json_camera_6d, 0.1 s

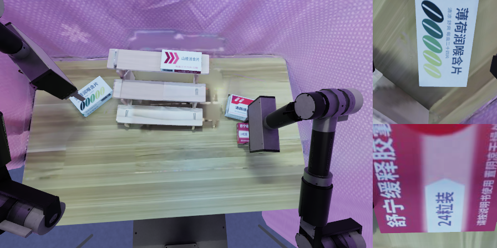R 214 34 580, -4 23 97, -5 97 -23, 73. L -341 -109 476, -6 23 97, -69 -72 13, 81. Camera 595, 5 -22 -98
{"right": {"position": [0.214, 0.034, 0.580], "rotation": [0.998, 0.054, 0.027, -0.046, 0.972, -0.231], "gripper": 0.073}, "left": {"position": [-0.341, -0.109, 0.476], "rotation": [-0.725, 0.660, -0.197, -0.686, -0.716, 0.128], "gripper": 0.081}}

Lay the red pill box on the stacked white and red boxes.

{"right": {"position": [0.215, 0.028, 0.560], "rotation": [0.998, 0.056, 0.028, -0.049, 0.974, -0.223], "gripper": 0.071}, "left": {"position": [-0.341, -0.108, 0.476], "rotation": [-0.725, 0.660, -0.197, -0.686, -0.716, 0.128], "gripper": 0.082}}
